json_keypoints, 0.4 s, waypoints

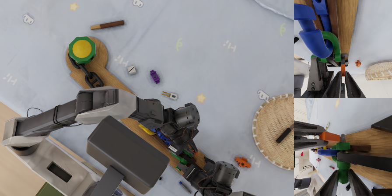R 211 -153 61, 5 71 -70, -6 -70 -71, 20. L 276 -151 101, -9 -74 -67, 99 -10 -1, 8. Camera 167 -38 1190, 15 11 -98, 58 -82 0
{"right": {"points": [204.0, -238.2, 145.8, 211.7, -139.0, 75.8, 209.4, -167.2, 47.1]}, "left": {"points": [286.2, -62.5, 180.6, 290.1, -152.9, 100.5, 261.9, -149.9, 100.8]}}

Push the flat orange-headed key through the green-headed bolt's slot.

{"right": {"points": [204.1, -240.1, 145.0, 212.7, -149.3, 66.3, 211.4, -163.5, 52.3]}, "left": {"points": [286.8, -61.4, 191.2, 286.9, -151.9, 111.8, 267.0, -149.9, 112.0]}}
